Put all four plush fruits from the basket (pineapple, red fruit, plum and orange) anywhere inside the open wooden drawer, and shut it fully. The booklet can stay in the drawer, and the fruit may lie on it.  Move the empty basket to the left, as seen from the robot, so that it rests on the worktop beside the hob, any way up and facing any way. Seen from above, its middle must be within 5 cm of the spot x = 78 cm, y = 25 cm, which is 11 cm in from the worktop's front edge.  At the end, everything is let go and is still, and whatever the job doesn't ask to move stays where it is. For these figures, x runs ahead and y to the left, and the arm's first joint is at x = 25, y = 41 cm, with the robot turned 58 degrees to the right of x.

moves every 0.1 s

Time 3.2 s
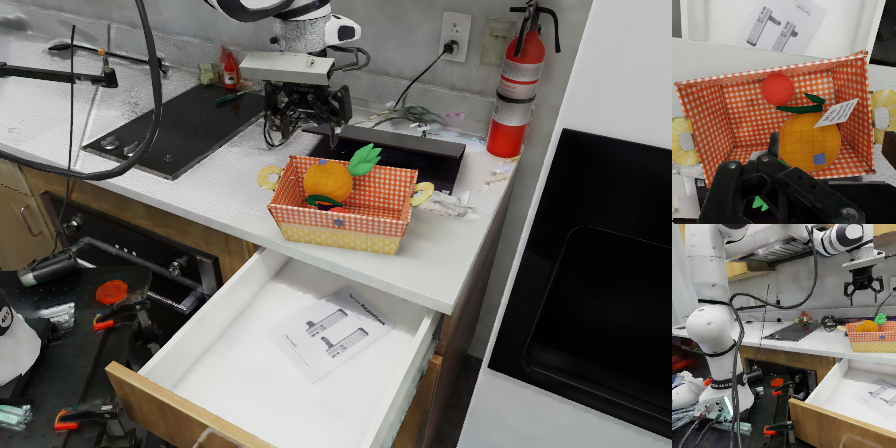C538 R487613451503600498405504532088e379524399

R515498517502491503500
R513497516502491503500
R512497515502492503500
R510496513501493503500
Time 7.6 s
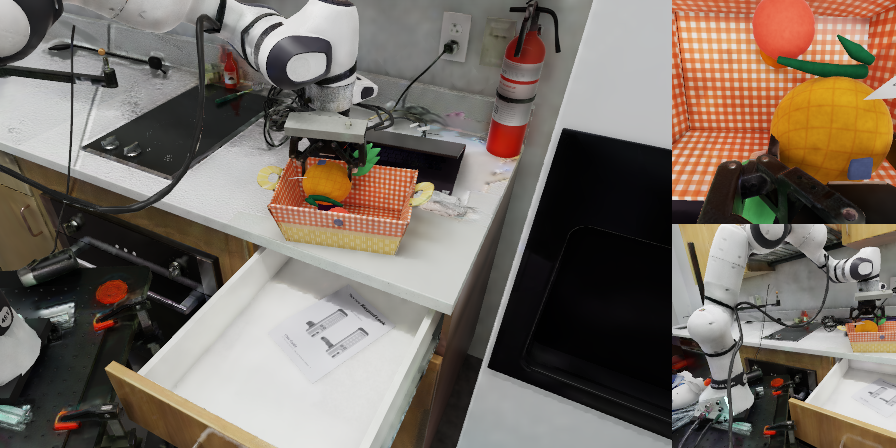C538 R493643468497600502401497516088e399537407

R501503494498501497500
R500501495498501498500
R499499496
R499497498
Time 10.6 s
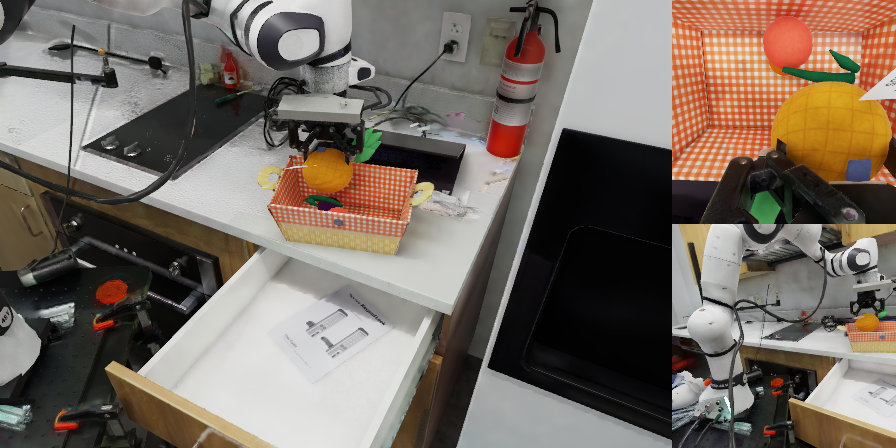C538 R493632464502600499402502518076e393533405

R481442469
R483461475502499503490
R485479485503498503490
R488493494503498503490
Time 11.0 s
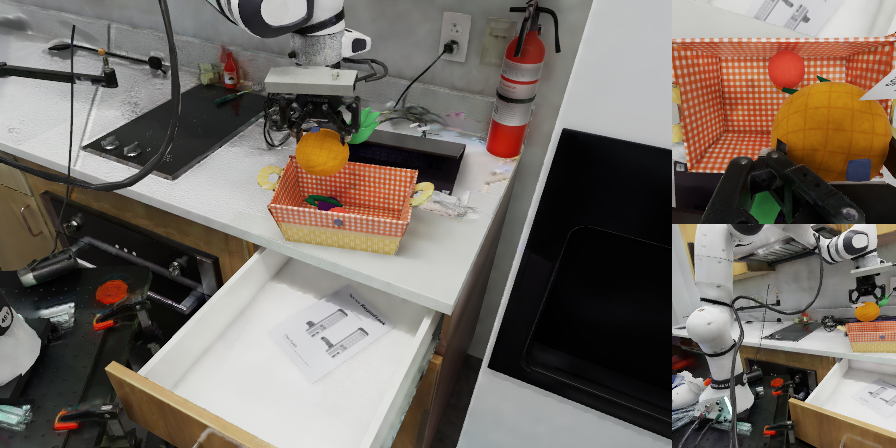C538 R491620457503600498402503519076e386528402

R490500499503498503490
R493501501503498503490
R495499502503498503490
R497497502502498502490
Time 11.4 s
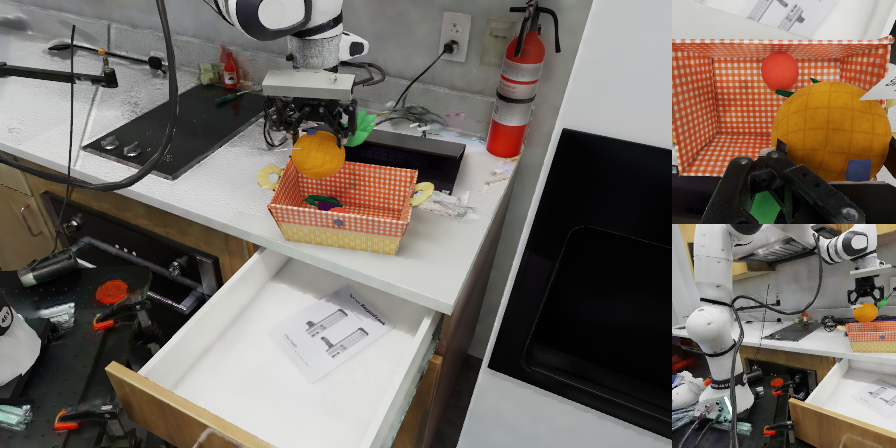C538 R489621457501600499402501518076e386528402

R498496501
R498497501
R498497501
R499498501
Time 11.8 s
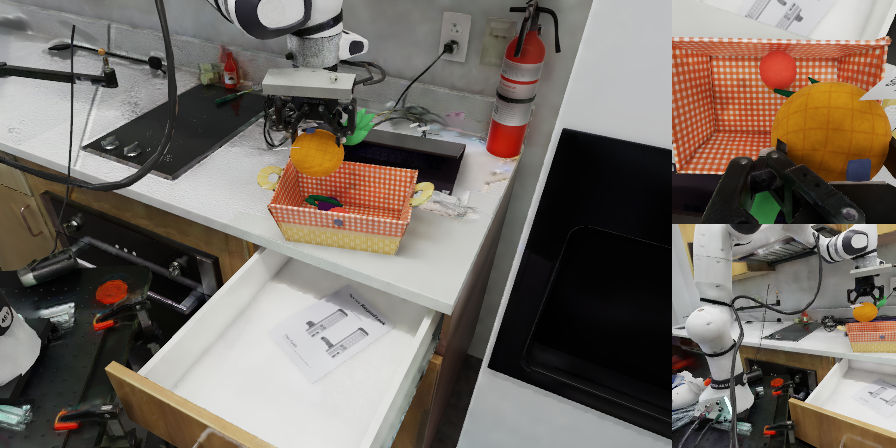C538 R489620457500600500401500517076e385528401

hold
hold
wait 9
R494502487
R487502474
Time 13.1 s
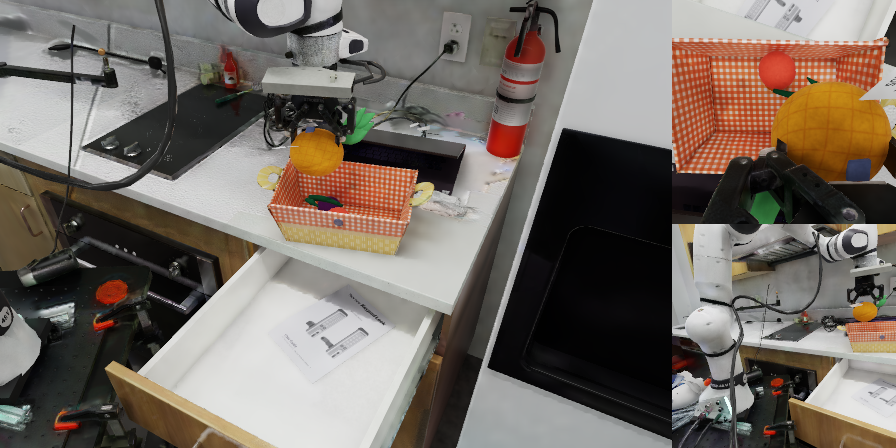C538 R489620456500600500401500517076e385527401

R480502461
R479500465
R476500462
R474502461
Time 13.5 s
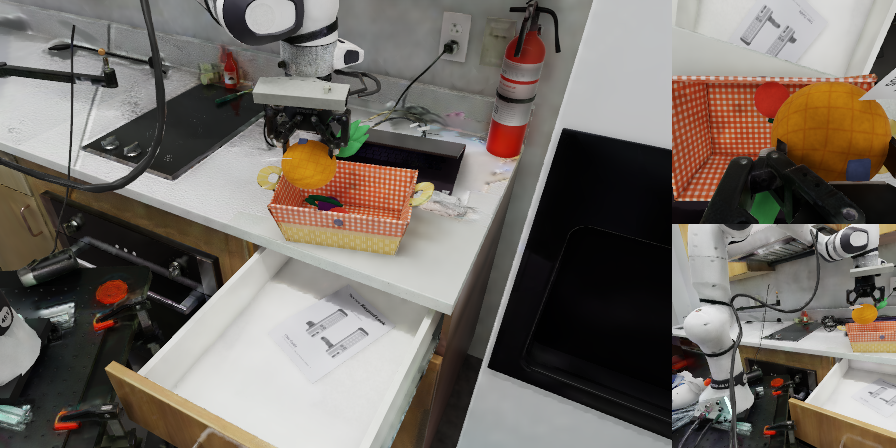C538 R485620446497600499402498517076e381525398

R472505457502500497490
R476505464502500497490
R476511464502500497490
R476516465501500497490
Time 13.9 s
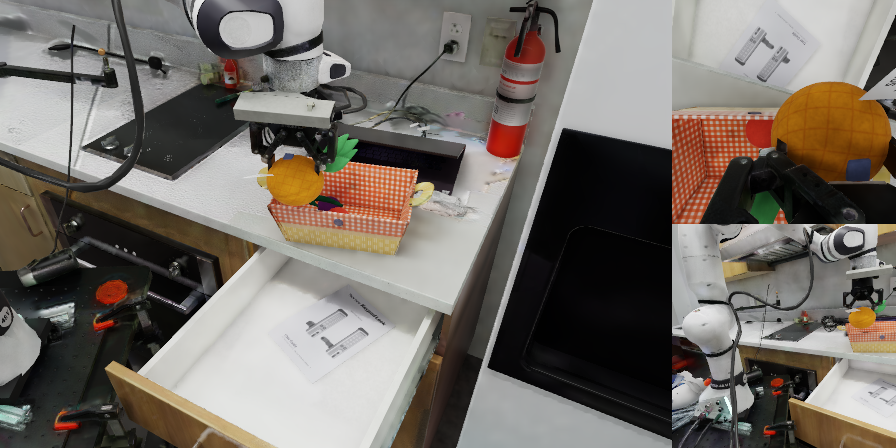C538 R479622435497600499402498517076e374522395

R475522462501500497490
R479519469502500497490
R481523471502500497490
R482527473502500497490
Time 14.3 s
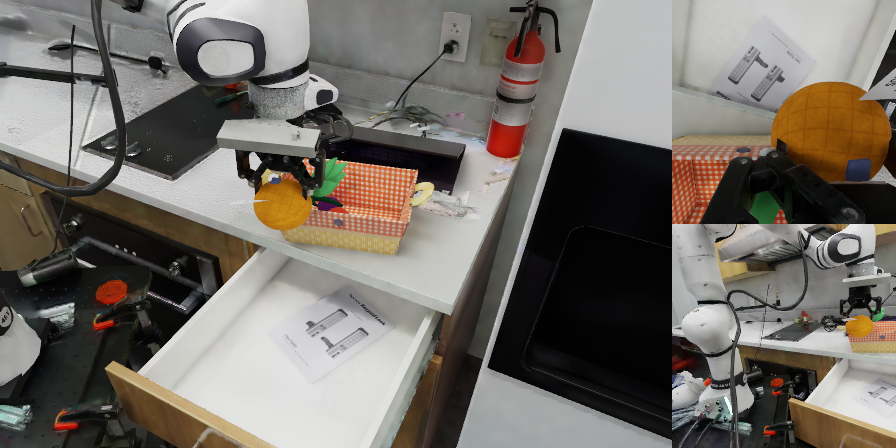C538 R475628427497600499402497517076e370521393

R481533472502499497490
R484527477502499497490
R484529477501500497490
R485531477501500497490
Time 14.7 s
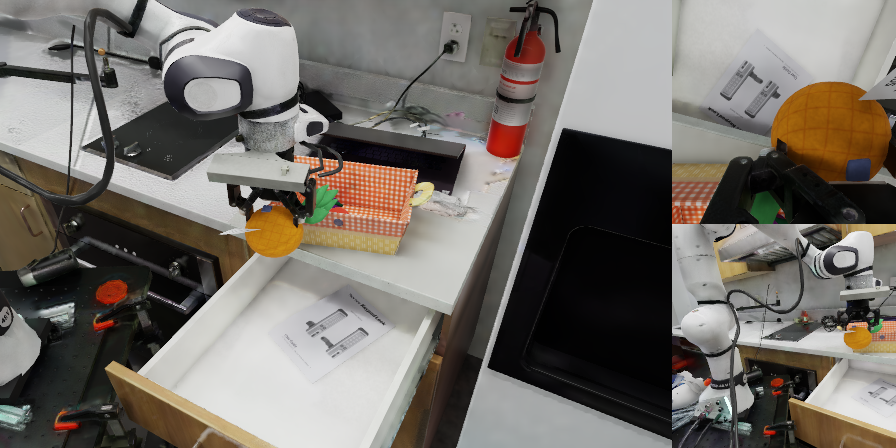C538 R471637421497600499401497517076e369520392

R484535475501500497490
R486528479501500497490
R487531478501500497490
R488534478501499497490
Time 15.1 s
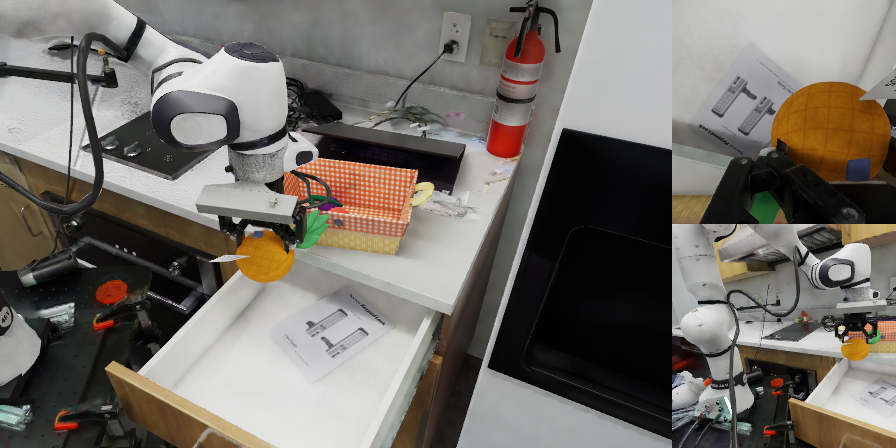C538 R467647414497600499402497518076e369521391

R488539476501499497490
R490533480501499497490
R492537482
R493540484
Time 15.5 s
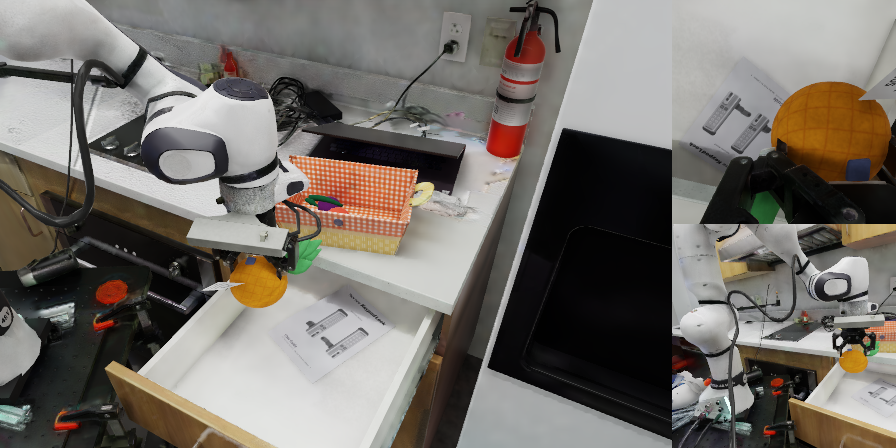C538 R464657409498600500402498517076e372521391

R493545483
R494537486
R495540487
R497542489
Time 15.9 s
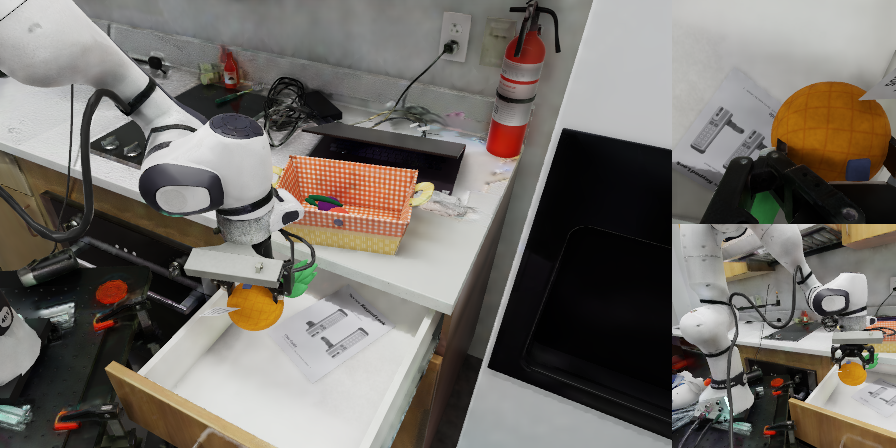C538 R462668406498600501402498518076e379524390

R497546489
R498539490
R499537491
R500532492
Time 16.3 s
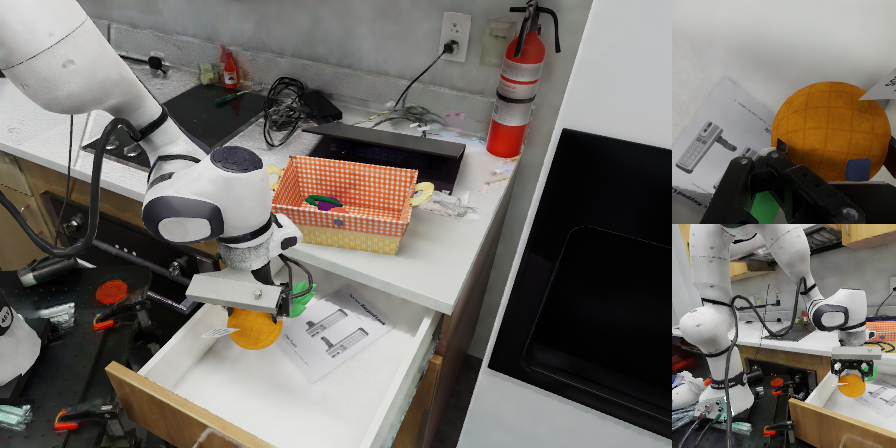C538 R461679405498600501402498518076e387527391

R501529493499499498490
R502525493499499498490
R503522494498499498490
R504518494498498497490
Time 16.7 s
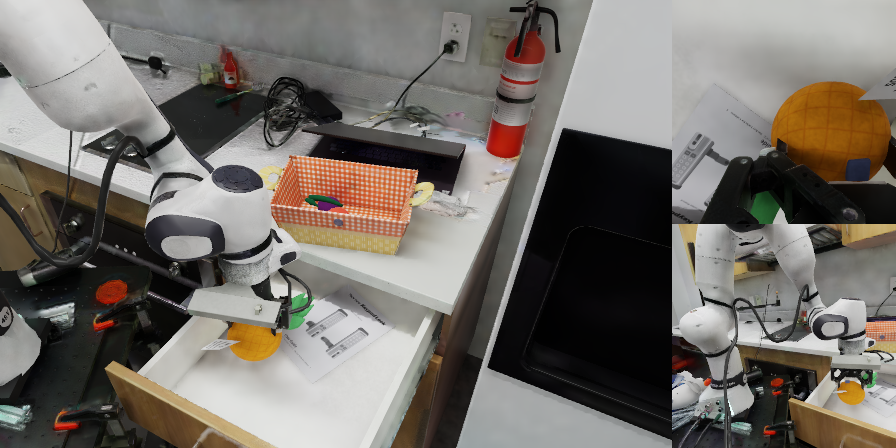C538 R460686404497600501402497518076e393530391

R504515495498499497490
R504513496499499497490
R503512496
R503509496
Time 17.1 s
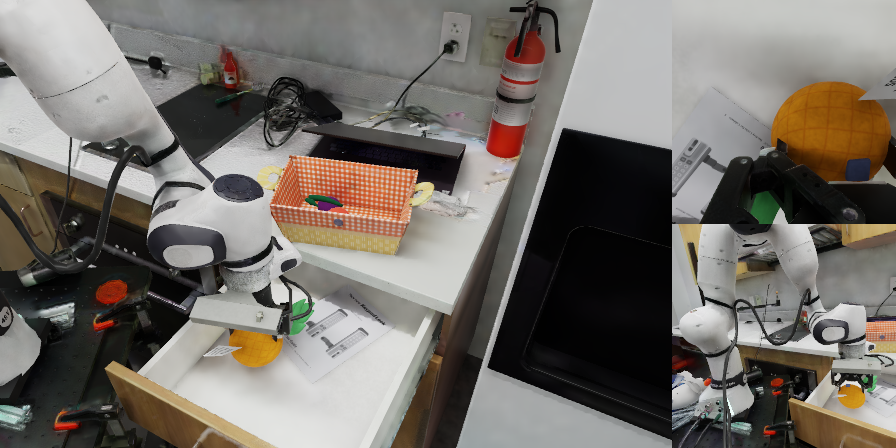C538 R461690404498600501402498517076e395532391

R503509496499500498514
R503508496499500498512
R503506496498500497512
R503504495498500497506
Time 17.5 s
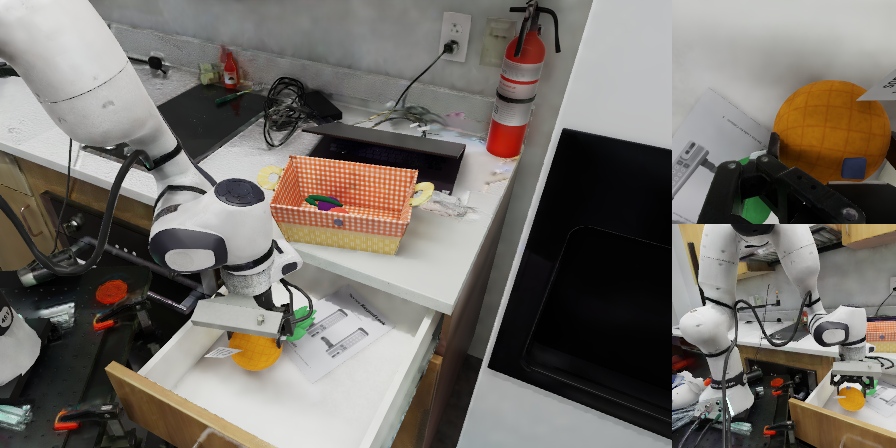C538 R461691404498600501402497517088e397533391

R503503495498500497500
R502502497
R502502498
R501502498
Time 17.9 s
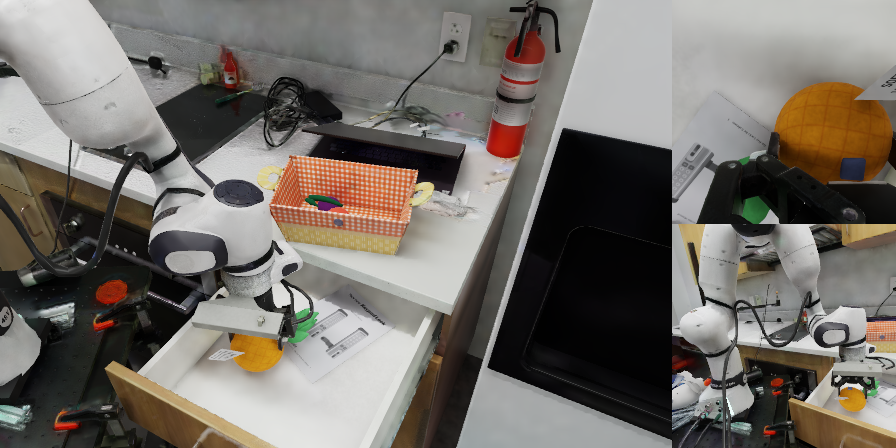C538 R462692403499600500402499517088e397534391

R499502499
R498501499
R498500500
R498499500
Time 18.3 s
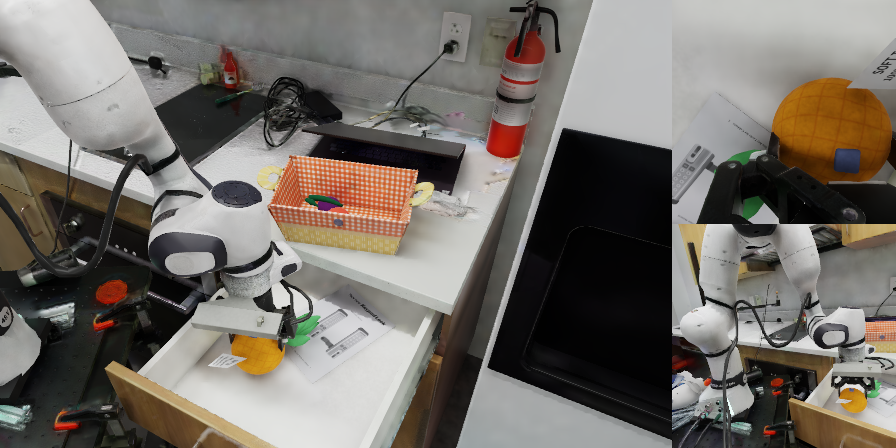C538 R462692403500600500402500517088e398534391

R498499500
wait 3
R500498500
R504475500
R507452500
R518433501500499501488
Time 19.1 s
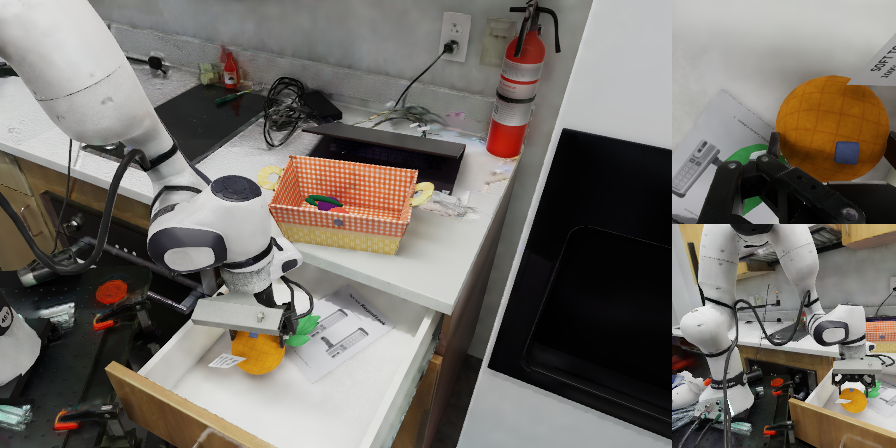C538 R463688403501600499402501517086e395532391

R527422502501498501488
R533421510501497501484
R536426518502497502493
R534433530502497503494
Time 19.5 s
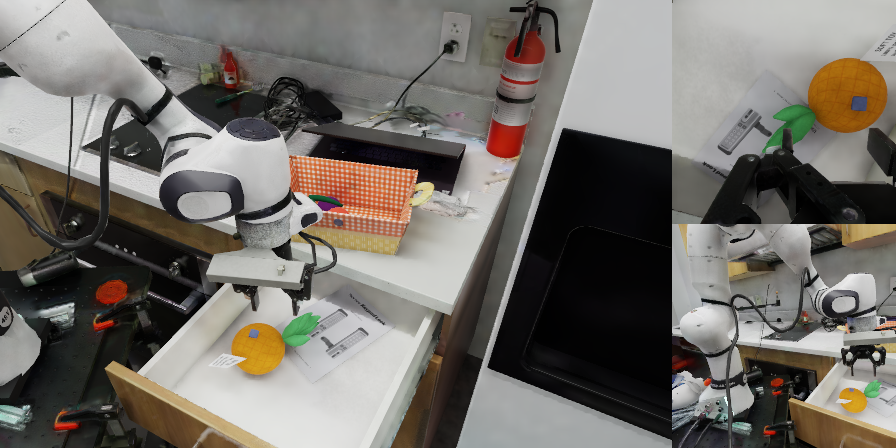C538 R472668404503600498401503516068e384526391

R533438539503498503500
R531442547503498503500
R529444553503499503500
R527445556503500504500
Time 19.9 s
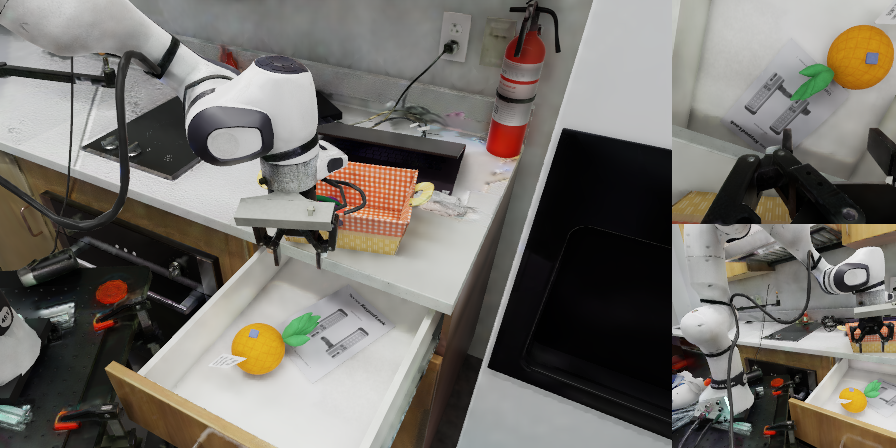C538 R483648415503600497401503513068e380524392

R527445557503500504500
R528445556503500504500
R530446556503500504500
R532449557503500504500
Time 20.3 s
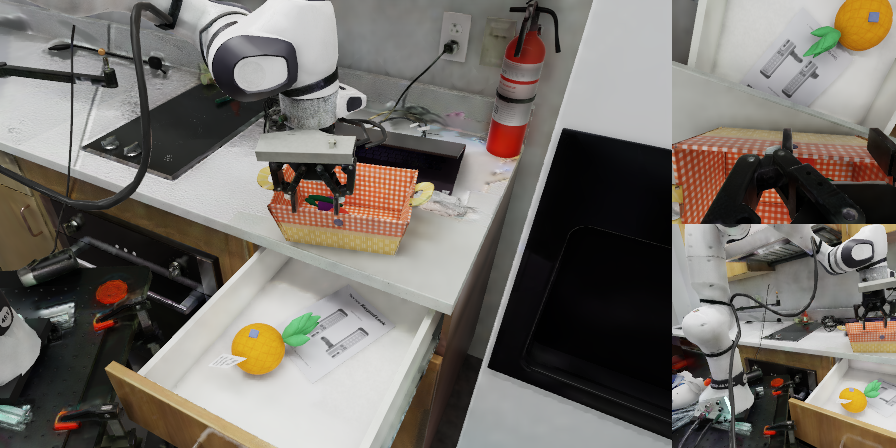C538 R490630430504600497401504513068e381525395

R533451557503500504500
R525469543503500504500
R517485528502500505500
R510498515502500505500
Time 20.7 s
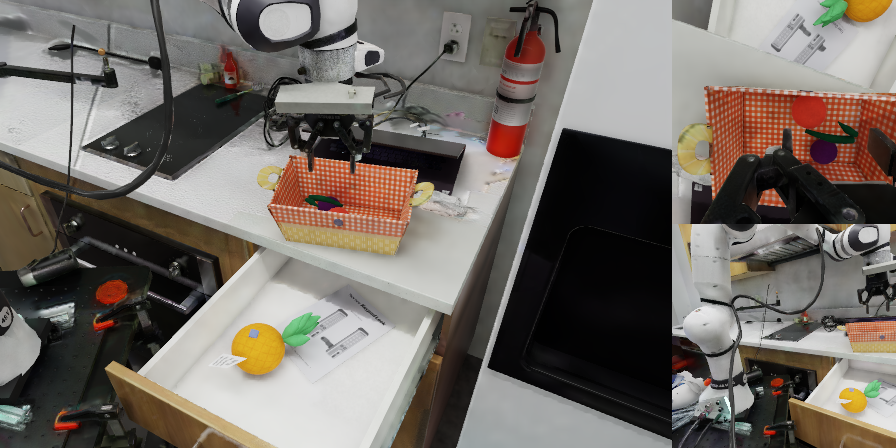C538 R497619440504600499401504514068e385527398

R505504509502499505500
R503504507502499504500
R501502507502499504500
R501500507502499503500
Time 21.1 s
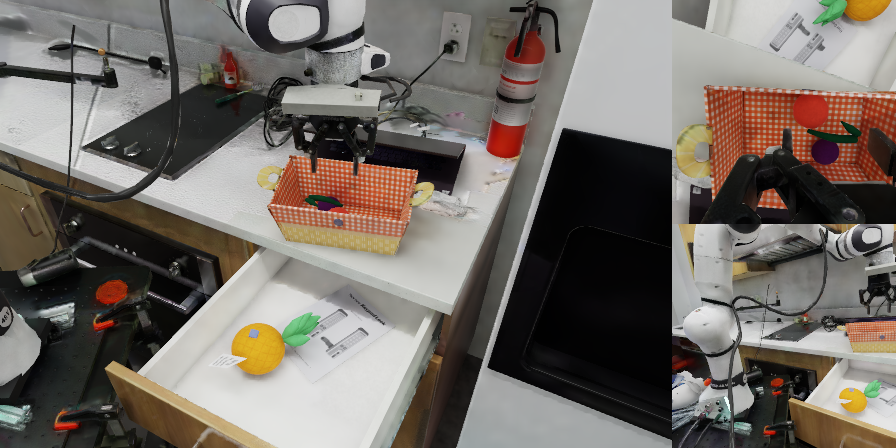C538 R498620441501600498401501514068e388528398

R500499506
R500499505
R499500502
hold
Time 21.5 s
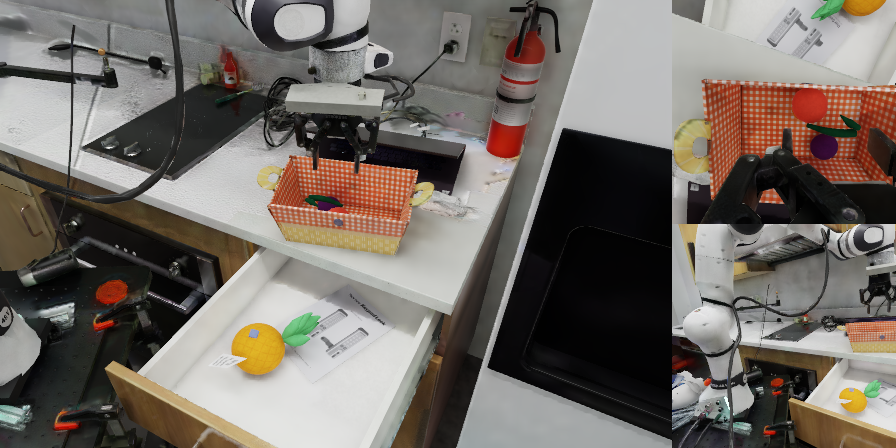C538 R498620442500600500401500514068e389529398

hold
hold
hold
hold
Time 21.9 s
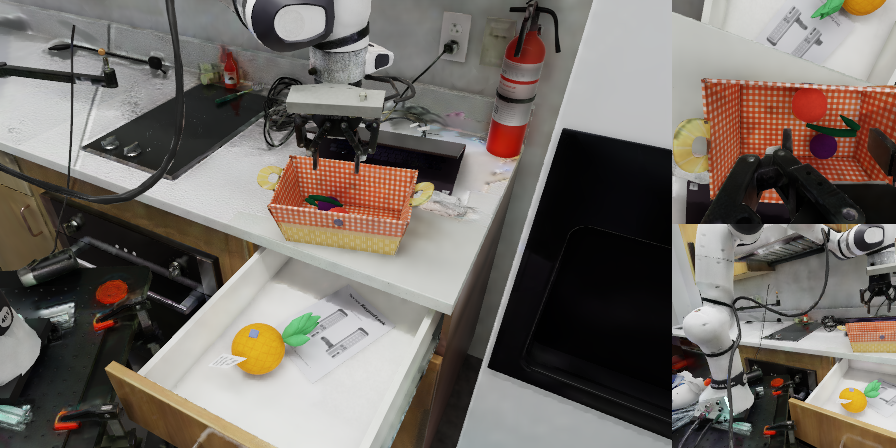C538 R498620442499600500401499513068e389529398

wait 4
R500515502
R501529504
R504542507
R506539508
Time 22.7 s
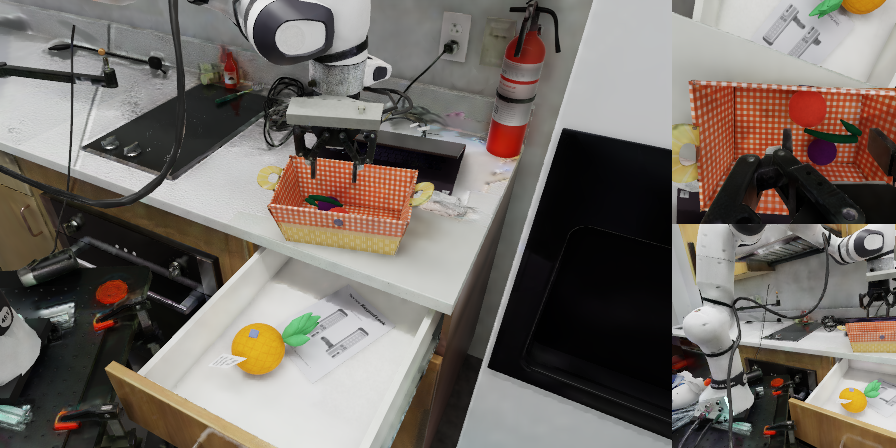C538 R497627443498600501401498513068e391530398

R507543506
R507544505
R506547504499501497500
R506538502498501497500
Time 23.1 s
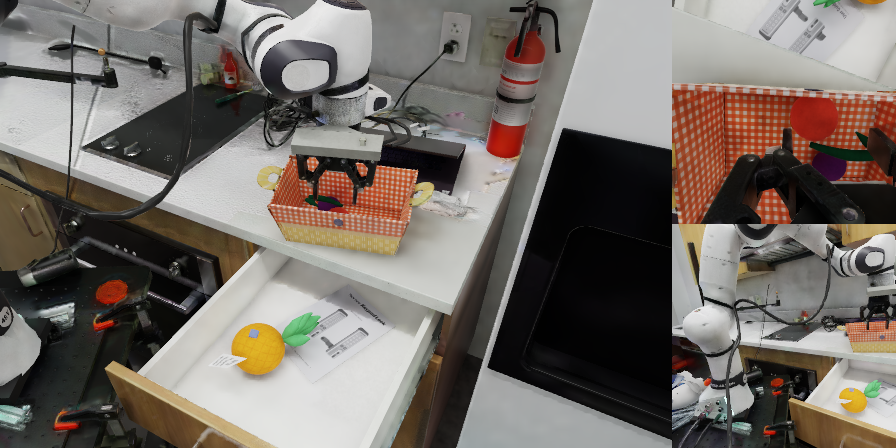C538 R497640444497600502401497513068e395533399

R505539501498501497500
R506541500498501497500
R506531499497501497460
R506520498497501497460
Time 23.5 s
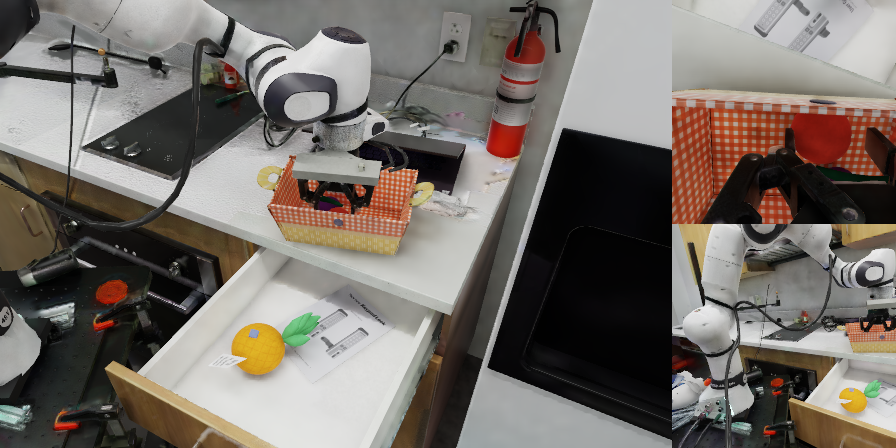C538 R497650445497600503401496512060e399536400

R507509497497501497460
R507502497497501496460
R507500497497501496460
R507500497497501496460
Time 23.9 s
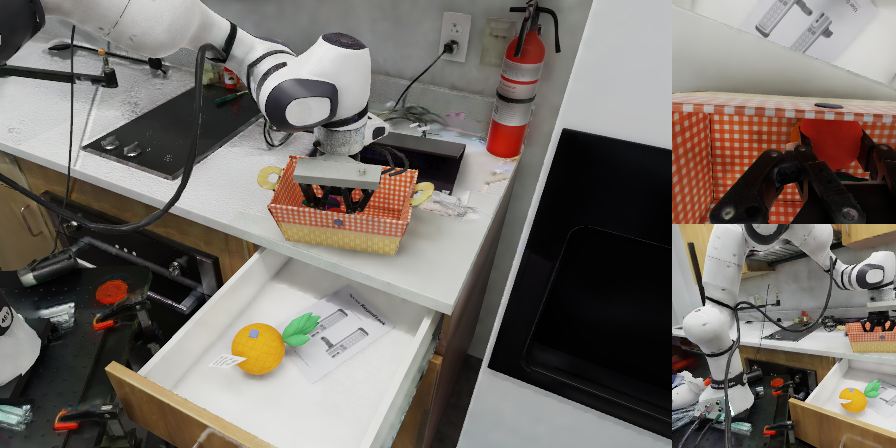C538 R498651445498600502401497513041e400536400

R505500497497501497460
R503501498498501498460
hold
hold
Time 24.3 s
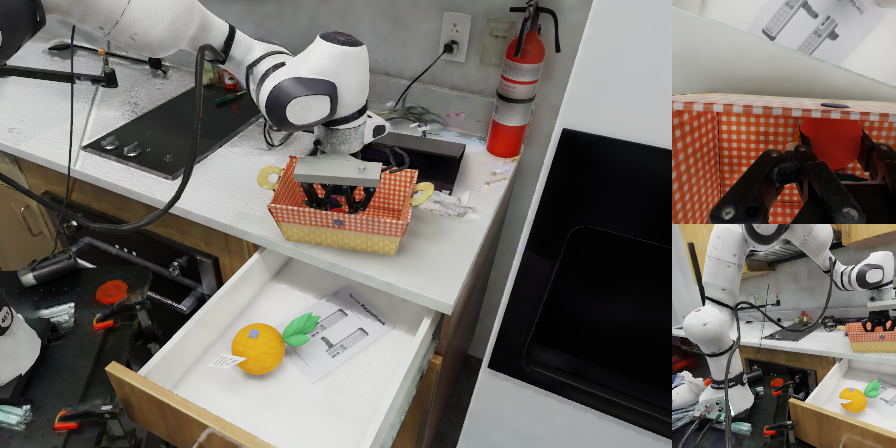C538 R499651445500600500401500513041e399536400

hold
hold
R499483500
R499465500
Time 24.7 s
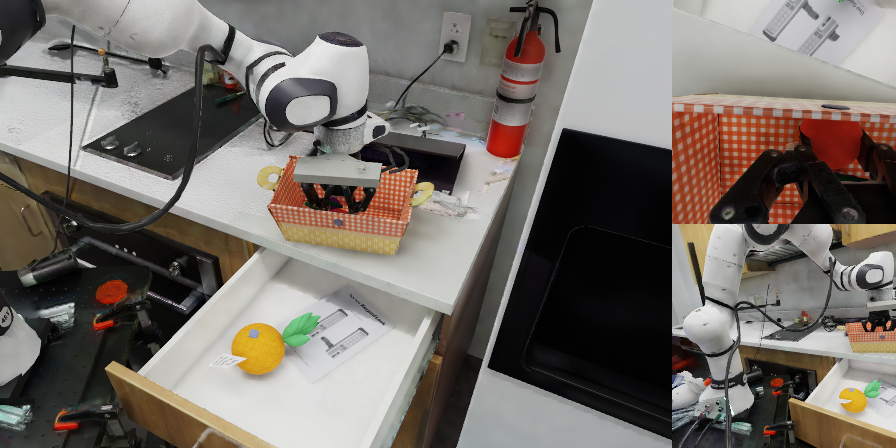C538 R499651445500600500401500514041e399536400

R499449498
R497437496
R496432494
R495433493
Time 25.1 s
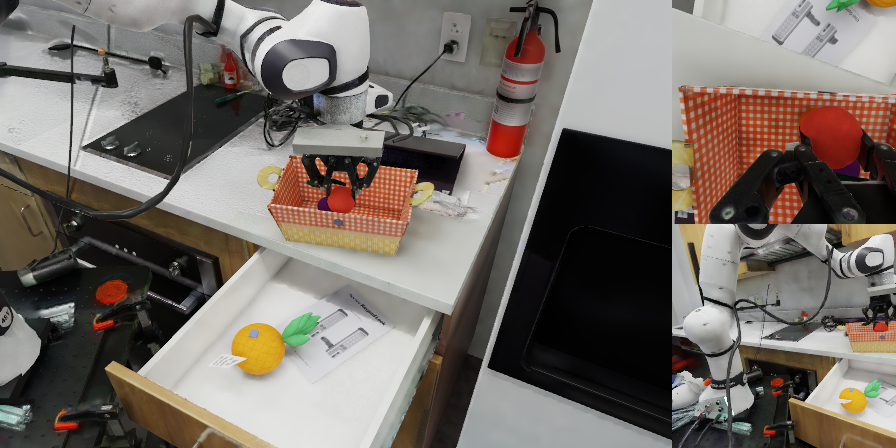C538 R500635443502600498401503514041e394532400

R494452495502499503490
R494472497502499503490
R494488500503499504490
R494497502503498504490
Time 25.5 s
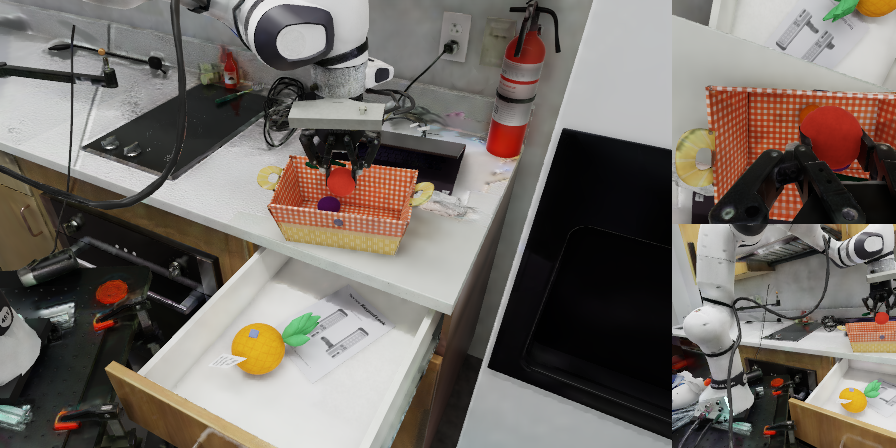C538 R500626441503600497401504515041e391530399

R494498503503498504490
R495498503503498504490
R496497503503498503490
R498497503502499502490
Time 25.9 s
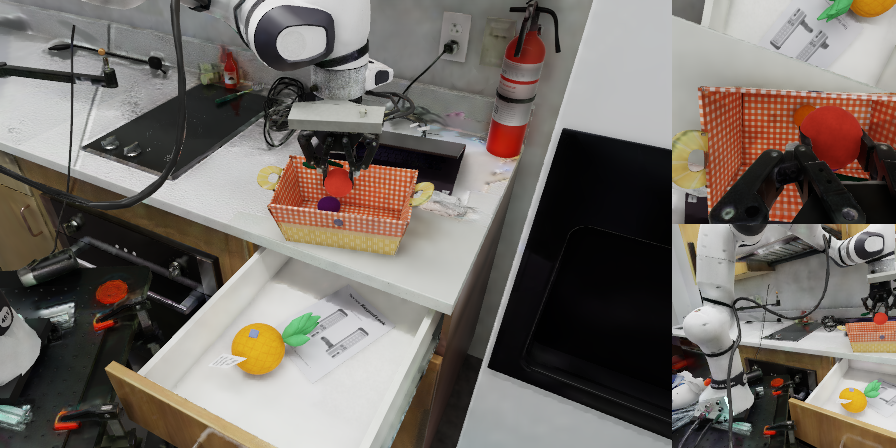C538 R499626441501600499401501514041e391530398

R500497503
R500498503
R501499502
hold
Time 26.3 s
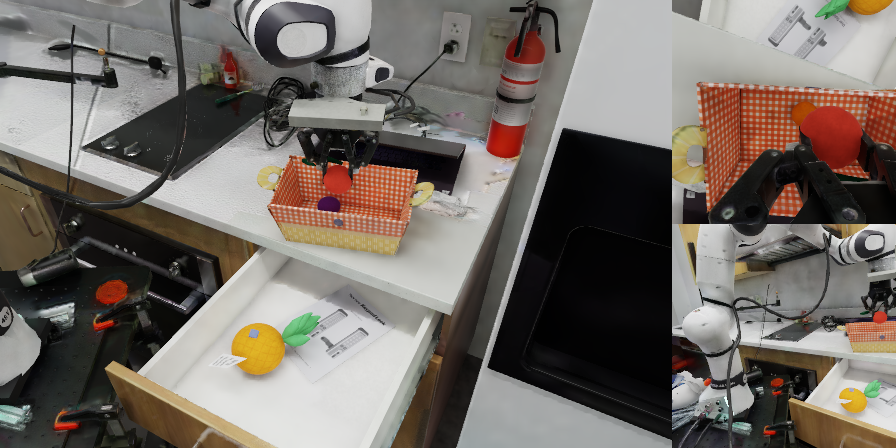C538 R499625442500600500401500513041e391530398

hold
hold
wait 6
R501502485
R501503470
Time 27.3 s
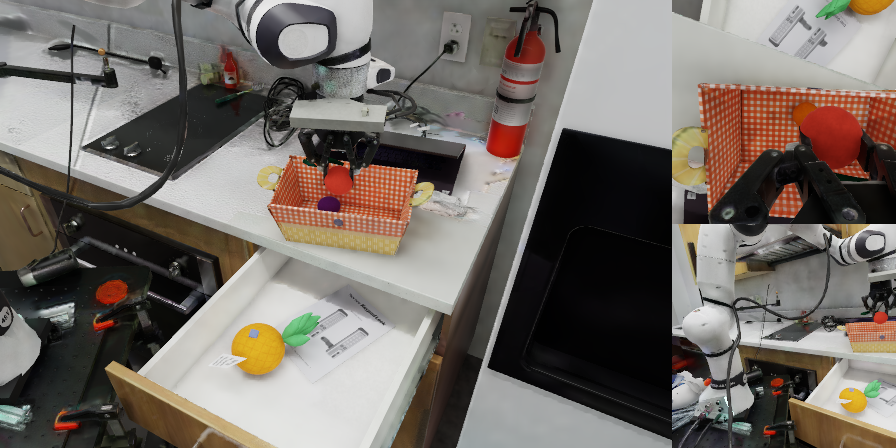C538 R499626441500600500401500514041e391530398

R502505457
R499504461
R497509461
R495514462
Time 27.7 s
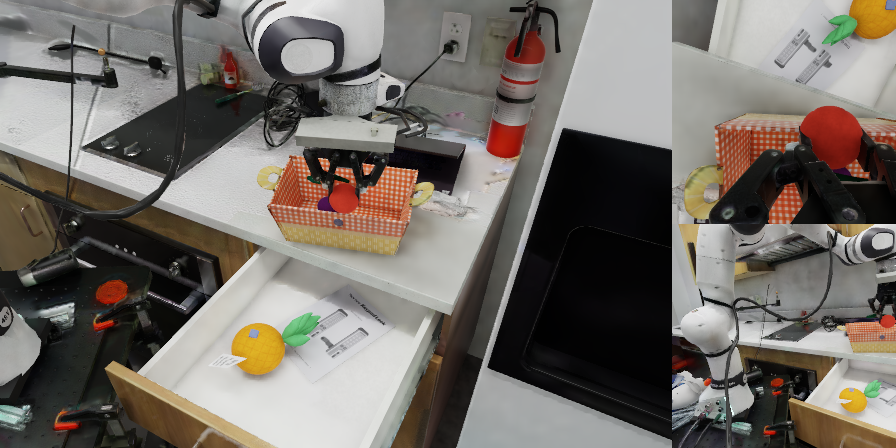C538 R501628429498600499401499514041e392530395

R495518460
R495514467
R495519469
R495524471
